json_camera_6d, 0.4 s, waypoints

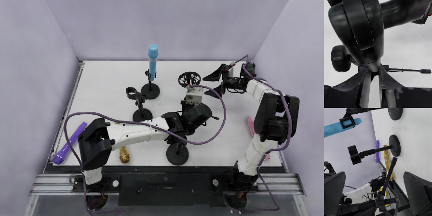R 219 -111 857, -87 -17 46, 27 62 74, 91. L 141 0 771, 28 -54 80, 96 11 -26, 13. Camera 858, 0 -52 -86
{"right": {"position": [0.219, -0.111, 0.857], "rotation": [0.409, -0.764, 0.499, 0.266, 0.623, 0.736], "gripper": 0.091}, "left": {"position": [0.141, 0.000, 0.771], "rotation": [-0.051, -0.837, -0.544, 0.960, 0.110, -0.259], "gripper": 0.013}}

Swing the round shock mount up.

{"right": {"position": [0.219, -0.113, 0.847], "rotation": [0.412, -0.763, 0.498, 0.250, 0.621, 0.743], "gripper": 0.092}, "left": {"position": [0.093, -0.025, 0.856], "rotation": [0.174, -0.796, -0.580, 0.863, 0.407, -0.300], "gripper": 0.000}}
